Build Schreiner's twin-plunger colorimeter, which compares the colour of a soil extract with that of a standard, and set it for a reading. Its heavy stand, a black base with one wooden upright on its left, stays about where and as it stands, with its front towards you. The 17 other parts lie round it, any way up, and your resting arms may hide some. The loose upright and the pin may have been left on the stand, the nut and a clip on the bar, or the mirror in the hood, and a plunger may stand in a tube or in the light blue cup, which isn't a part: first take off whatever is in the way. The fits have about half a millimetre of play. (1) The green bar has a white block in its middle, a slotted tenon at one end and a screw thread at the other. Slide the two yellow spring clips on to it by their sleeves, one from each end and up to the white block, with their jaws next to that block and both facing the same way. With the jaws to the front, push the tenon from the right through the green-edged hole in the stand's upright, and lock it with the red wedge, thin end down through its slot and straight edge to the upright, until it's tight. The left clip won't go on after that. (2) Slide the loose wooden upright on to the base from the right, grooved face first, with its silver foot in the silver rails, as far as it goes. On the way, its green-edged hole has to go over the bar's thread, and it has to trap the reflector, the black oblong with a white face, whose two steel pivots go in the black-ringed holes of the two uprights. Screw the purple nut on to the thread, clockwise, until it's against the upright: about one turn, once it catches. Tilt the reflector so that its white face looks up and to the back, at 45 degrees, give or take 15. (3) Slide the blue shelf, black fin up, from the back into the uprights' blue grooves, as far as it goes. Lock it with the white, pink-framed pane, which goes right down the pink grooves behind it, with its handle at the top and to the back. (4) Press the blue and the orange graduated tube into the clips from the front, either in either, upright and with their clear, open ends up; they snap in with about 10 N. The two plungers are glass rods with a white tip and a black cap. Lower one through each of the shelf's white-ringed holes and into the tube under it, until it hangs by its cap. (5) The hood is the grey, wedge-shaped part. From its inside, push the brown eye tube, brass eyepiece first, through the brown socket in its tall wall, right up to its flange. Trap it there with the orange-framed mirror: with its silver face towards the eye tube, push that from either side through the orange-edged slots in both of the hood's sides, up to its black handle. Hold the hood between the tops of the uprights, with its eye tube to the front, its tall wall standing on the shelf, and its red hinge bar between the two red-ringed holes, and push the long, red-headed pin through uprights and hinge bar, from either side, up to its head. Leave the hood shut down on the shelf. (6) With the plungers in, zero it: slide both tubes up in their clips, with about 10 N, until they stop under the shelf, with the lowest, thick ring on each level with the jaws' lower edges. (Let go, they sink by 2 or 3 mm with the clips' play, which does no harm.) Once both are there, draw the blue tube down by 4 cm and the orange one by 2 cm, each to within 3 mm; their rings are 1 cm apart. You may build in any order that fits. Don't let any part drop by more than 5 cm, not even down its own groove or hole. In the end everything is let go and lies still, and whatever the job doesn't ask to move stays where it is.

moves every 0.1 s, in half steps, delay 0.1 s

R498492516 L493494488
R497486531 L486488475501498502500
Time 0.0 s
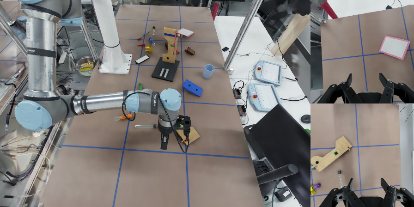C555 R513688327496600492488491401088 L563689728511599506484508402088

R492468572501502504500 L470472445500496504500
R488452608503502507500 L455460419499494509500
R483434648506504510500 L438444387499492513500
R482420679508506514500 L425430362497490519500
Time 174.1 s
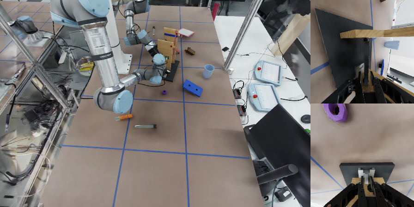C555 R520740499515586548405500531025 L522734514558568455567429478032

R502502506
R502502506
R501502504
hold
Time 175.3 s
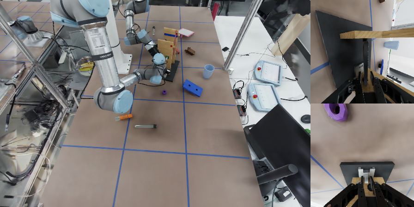C555 R520739499515586548405500531032 L521733515558568455566429478032

R484444414490512506521 L439420569504512500500
R484440394481520512507 L434402595507520502500
R495442371469536521500 L440390627514532503500
R503446355461546526500 L448384652517540504500
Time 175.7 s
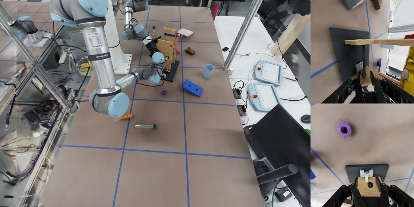C555 R519733490515588544406499535060 L515724523556568454566429475032

R509446346454554531500 L459382669520548503500
R513444340450560532500 L470382681520552503500
R511446347452558532500 L476384686522554502500
R510446354454554531500 L479386689522556502500
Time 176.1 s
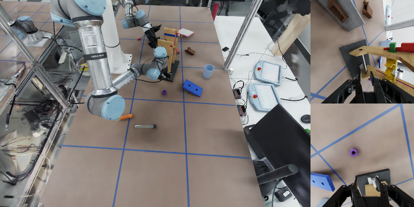C555 R520726473512596525416496554060 L510710542546573450560433458032

R505464376461546526500 L481386688523558504500
R504478395468540521500 L481388688525558503500
R501514426476530516500 L479388689525560503500
R500546451483522511500 L477386687525560503500
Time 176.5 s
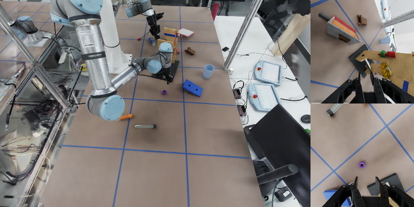C555 R521722457504600506429498570060 L509697565533579448549438438032

R500560472490514508500 L475386688523558504500
R500566483493508505500 L472384687523556504500
R499552492 L472386681520552503500
R499534496 L470388677519550503500
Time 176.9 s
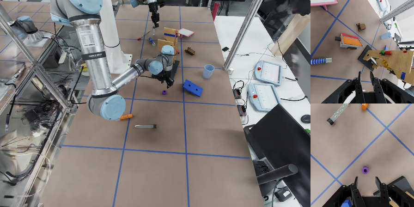C555 R521727452500600500434500575060 L507684587520584450532446422032

R497520499 L473398657516542502500
R498512501 L476408641513534501500
R498506501 L478426609510526503500
R498504501 L482442586507518502500
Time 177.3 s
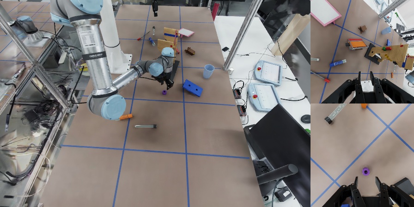C555 R521730452500600500435500576060 L504671607510588454518453414032

L488462556504512500500
L492478533503506501500
L494488517
L497494508
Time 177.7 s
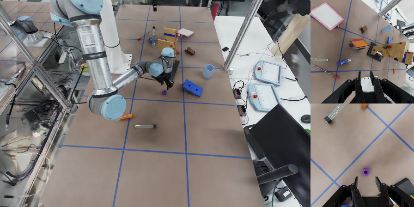C555 R521731452500600500435500576060 L502666615507589455513455412032

L497496503
hold
hold
hold
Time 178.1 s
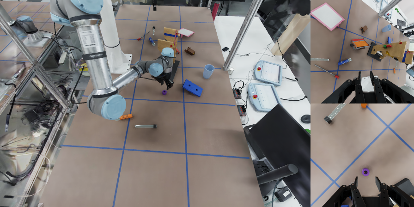C555 R521731452500600500435500576060 L502665616507589455513455412032

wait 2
R500510500
R500520500
R500542500500498500500
R500562500
R498574501500496500500
R499580503
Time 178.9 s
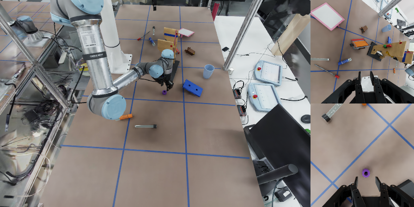C555 R521735452500600500434500575060 L502665616507589455513455412033

R499572503
R499564503500496500500
R499554503
R498544501
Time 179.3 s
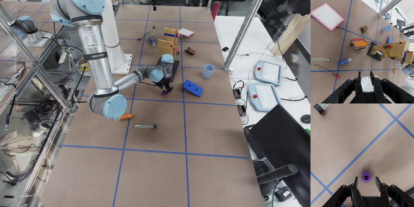C555 R521744452500600500433500574060 L502665616507589455513455412033

R500532500
R500520500
R500512500
R501506502
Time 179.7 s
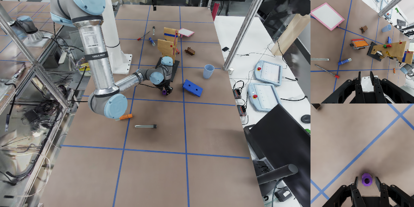C555 R521748452500600500433500574060 L502665616507589455513455412033

R501504502
hold
hold
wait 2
R500500500500500500460
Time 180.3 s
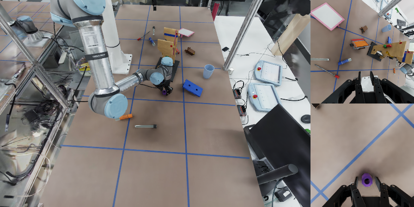C555 R521748452500600500433500574060 L502665616507589455513455412033

R500500500500500500460
R499500498500500500460
hold
R499500498500500500460
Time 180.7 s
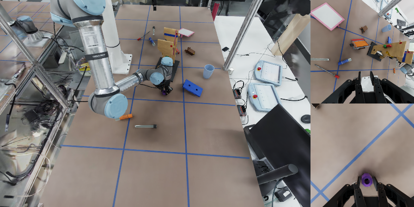C555 R521748452500600500433500574040 L502665616507589455513455412033

R499500498500500500466
R499500498500500500466
R499500498500500500466
hold
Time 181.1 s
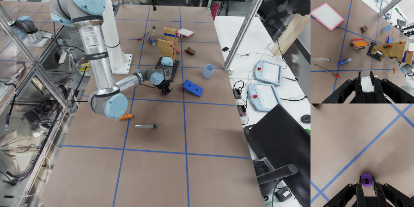C555 R521748452500600500432500574035 L502665616507589455513455412033

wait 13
R500490500
R500480500
R500460500
R501440502
R502428499
R502420499
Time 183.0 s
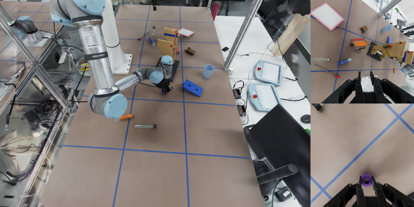C555 R521745452500600500433500574035 L502665616507589455513455412033

R502426499
R500436500
R500454500
R500470500
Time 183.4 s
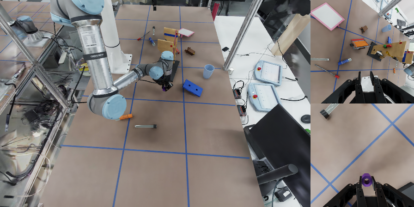C555 R521736452500600500433500574035 L502665616507589455513455412033

R502482499
R502490499
R502494499
hold
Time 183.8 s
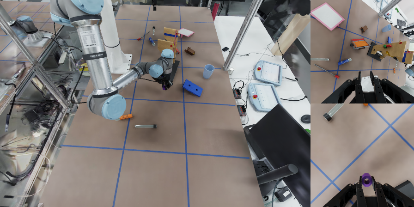C555 R521733452500600500433500574035 L502665616507589455513455412033

hold
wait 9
R497502497498490501490
R496502491499482503490
R490506480496460506490
